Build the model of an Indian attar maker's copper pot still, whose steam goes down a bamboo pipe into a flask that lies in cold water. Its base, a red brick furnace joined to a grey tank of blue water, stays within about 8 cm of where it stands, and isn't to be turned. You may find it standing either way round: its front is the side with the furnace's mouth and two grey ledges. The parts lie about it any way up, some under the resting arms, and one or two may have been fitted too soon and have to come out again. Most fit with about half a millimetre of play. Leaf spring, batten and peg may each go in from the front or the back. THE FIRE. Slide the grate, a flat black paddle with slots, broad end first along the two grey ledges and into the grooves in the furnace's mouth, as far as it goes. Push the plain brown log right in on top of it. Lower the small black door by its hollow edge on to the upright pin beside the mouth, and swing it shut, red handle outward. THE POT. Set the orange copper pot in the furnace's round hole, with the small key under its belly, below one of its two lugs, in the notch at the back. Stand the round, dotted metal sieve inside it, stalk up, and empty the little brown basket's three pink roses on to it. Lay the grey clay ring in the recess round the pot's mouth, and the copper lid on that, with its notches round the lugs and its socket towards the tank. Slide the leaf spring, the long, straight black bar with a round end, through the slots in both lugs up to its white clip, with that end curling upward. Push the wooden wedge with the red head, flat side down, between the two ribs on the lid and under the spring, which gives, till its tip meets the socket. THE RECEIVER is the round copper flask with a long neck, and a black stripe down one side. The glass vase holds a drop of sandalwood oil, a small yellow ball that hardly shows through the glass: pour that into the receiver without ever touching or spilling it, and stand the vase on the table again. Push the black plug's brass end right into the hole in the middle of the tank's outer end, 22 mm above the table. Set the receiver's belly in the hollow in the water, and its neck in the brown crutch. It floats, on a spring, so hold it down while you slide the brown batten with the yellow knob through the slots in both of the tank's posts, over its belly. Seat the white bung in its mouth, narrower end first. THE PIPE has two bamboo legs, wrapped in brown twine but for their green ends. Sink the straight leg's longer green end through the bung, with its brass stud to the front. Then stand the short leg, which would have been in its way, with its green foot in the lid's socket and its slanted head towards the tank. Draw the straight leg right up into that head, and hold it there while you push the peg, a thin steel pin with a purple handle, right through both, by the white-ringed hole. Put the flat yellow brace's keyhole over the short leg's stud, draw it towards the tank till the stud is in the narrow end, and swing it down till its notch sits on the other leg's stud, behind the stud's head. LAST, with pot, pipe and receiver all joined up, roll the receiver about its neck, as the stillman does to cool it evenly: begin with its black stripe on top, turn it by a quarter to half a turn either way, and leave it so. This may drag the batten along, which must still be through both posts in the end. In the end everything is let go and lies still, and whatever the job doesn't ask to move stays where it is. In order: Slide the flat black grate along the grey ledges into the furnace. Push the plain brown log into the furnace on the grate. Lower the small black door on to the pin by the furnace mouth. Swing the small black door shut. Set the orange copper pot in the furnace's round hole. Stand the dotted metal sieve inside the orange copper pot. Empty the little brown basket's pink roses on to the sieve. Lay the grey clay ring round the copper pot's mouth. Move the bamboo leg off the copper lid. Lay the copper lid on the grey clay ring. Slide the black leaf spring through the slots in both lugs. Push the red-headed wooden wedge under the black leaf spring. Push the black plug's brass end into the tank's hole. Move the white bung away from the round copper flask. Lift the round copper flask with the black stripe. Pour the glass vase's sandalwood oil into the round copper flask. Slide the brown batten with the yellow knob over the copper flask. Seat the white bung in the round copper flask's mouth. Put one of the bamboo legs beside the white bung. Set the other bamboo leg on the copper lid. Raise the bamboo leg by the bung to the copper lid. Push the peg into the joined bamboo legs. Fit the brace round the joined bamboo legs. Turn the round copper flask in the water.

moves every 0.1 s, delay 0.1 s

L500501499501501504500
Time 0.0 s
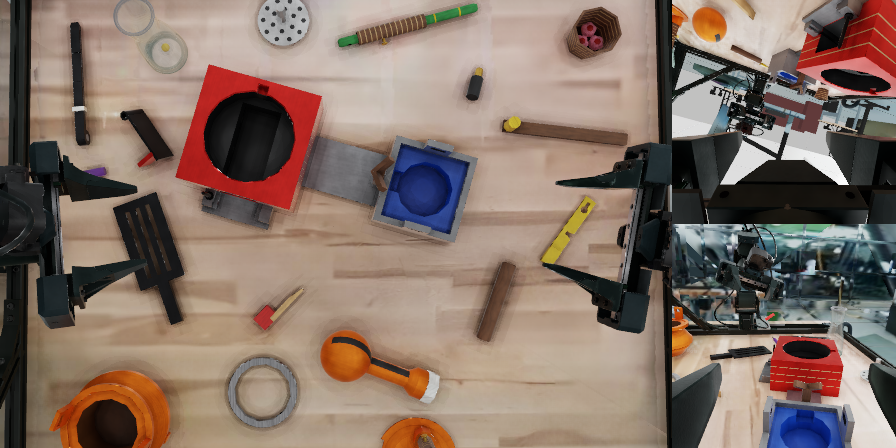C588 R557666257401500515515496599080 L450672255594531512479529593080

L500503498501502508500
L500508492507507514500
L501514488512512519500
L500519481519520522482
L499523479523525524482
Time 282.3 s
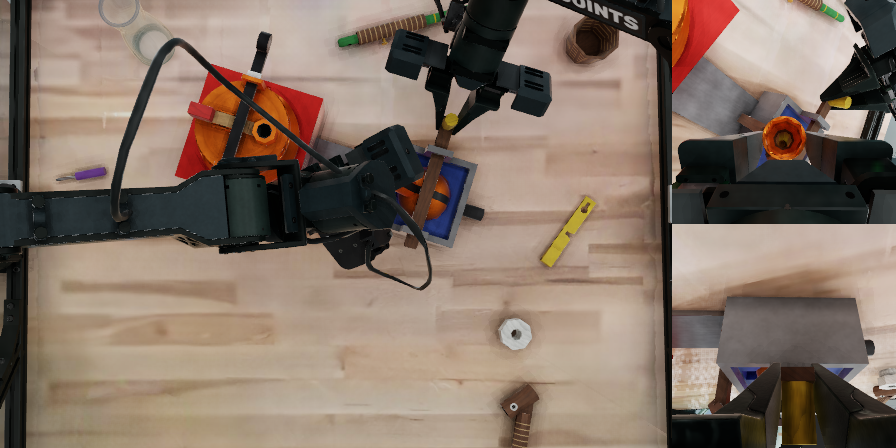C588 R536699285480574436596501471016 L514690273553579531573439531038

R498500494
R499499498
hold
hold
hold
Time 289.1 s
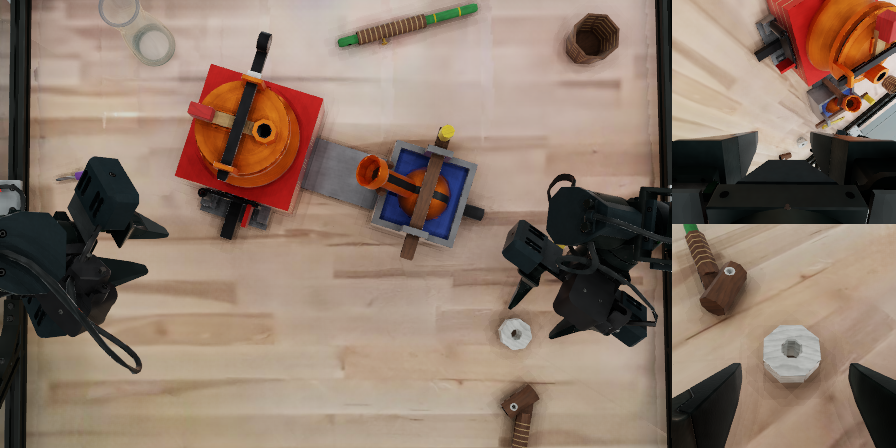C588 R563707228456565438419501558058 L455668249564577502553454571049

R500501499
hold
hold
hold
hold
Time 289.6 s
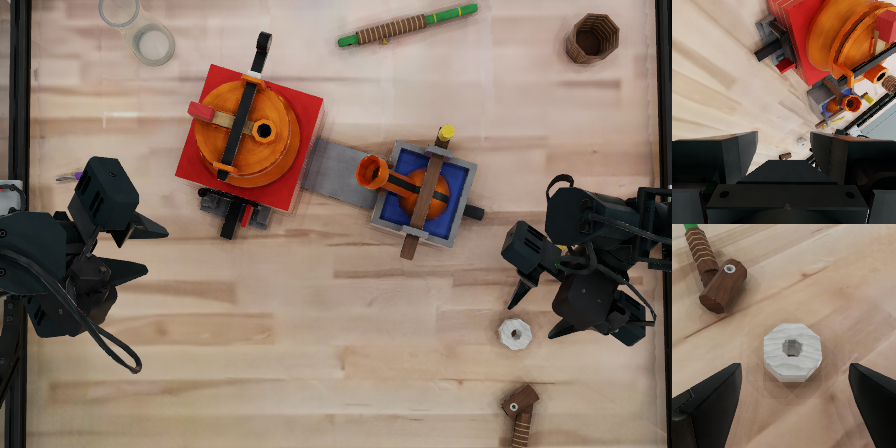C588 R563708227456564437418500558058 L455668249564577502553454571049

R499503498
R496505496
R494507493
R492509491500499500500
R493509491
R494507493
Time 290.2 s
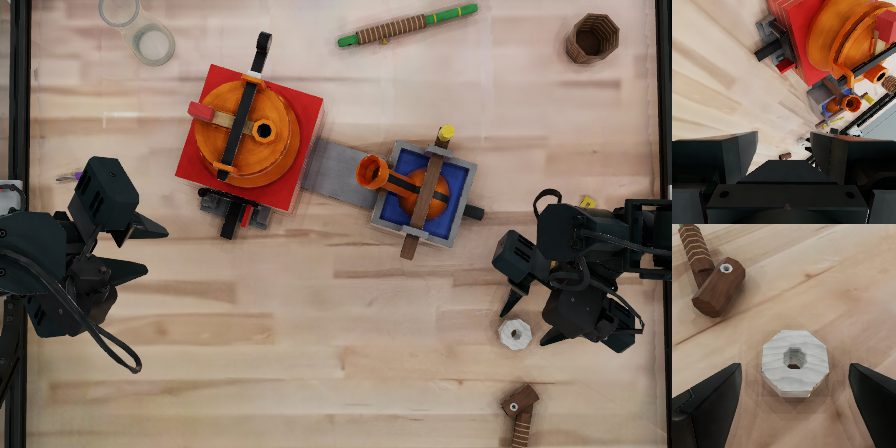C588 R561711224457564437418500557058 L455668249564577502553454571049

R497505495
R498503497
R499502499500500500460
R500501500500500500460
R500500500500500500460
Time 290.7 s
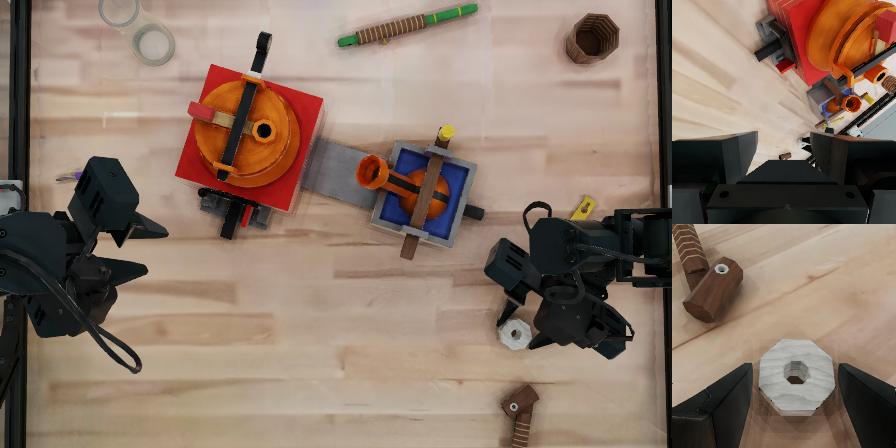C588 R560713222457564437418500557042 L455668249564577502553454571049

R500500500500500500464
R500500500500500500464
R501500500500500499464
R500500500
hold
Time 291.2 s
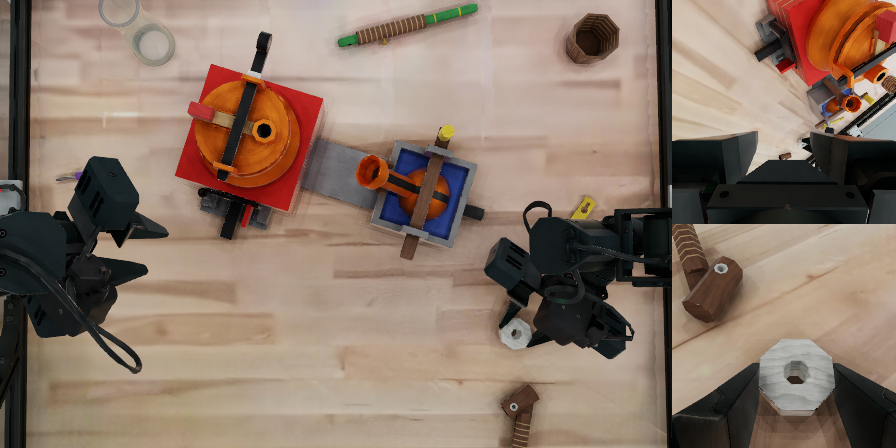C588 R560713222457564437418501557038 L455668249564577502553454571049

hold
hold
hold
R500496500
R500493500
R497486501501501500490
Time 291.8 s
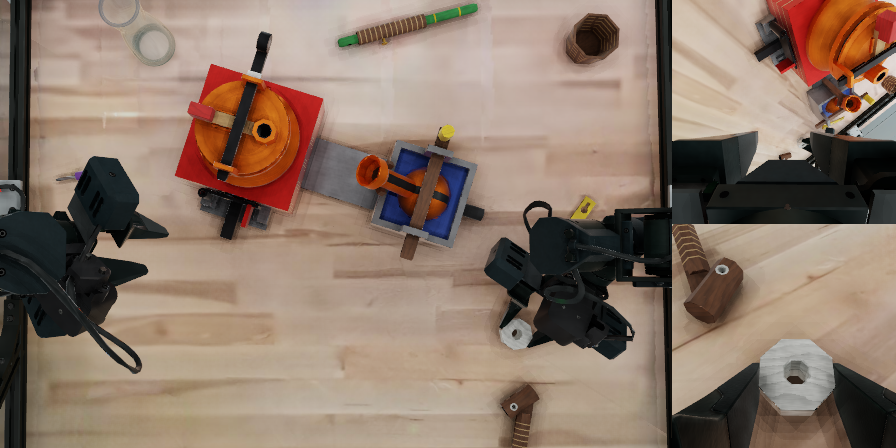C588 R560712222457565437418501557038 L455668249564577502553454571049

R494480502501502499490
R483469510501508495490
R474462517501513490490
R464458527502520485490
R460459534503524482490
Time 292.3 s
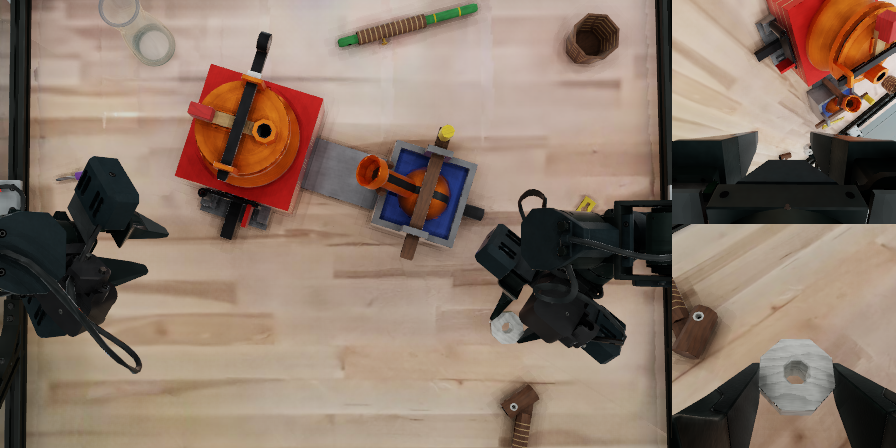C588 R552699227456570444426507567038 L455668249564577502553454571049

R458463539504526481490
R459466541504526481490
R458469542504525482490
R457472544504526483490
R455477544505526484490
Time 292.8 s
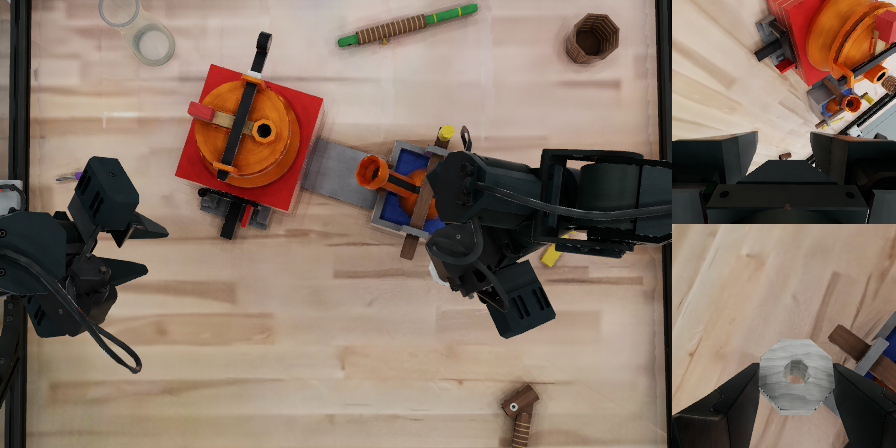C588 R531682247463587468467519592038 L455668249564577502553454571049

R454482546506526484490
R457488545507525486490
R460494544507524488490
R470503536506520489490
R479509529505516490490
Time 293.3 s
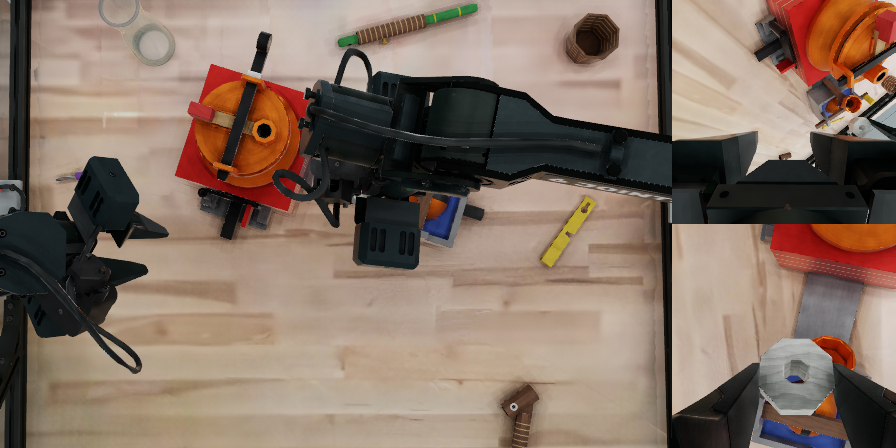C588 R510677268477597492513511599038 L455668249564577502553454571049

R491514517503510491490
R499514509502506492490
R503512502500503494490
R503506499500501497490
R501502500
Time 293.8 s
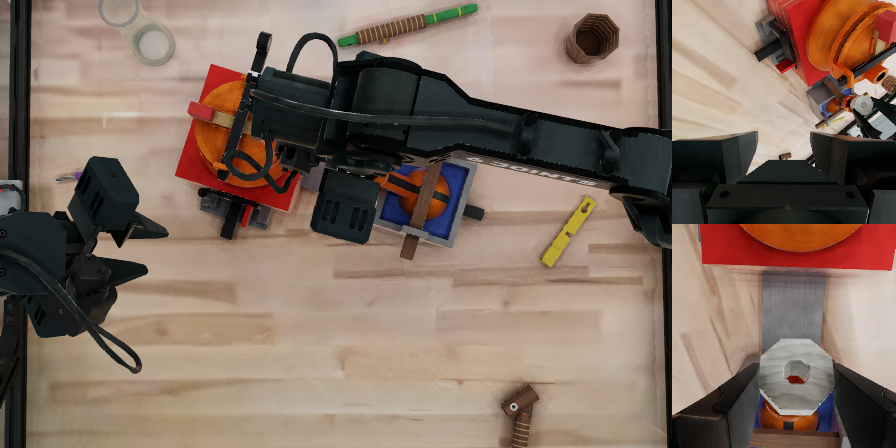C588 R507683275491600498527504596038 L455668249564577502553454571049

hold
hold
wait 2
R500500500499500500490
R500501500498499500490
R500502500
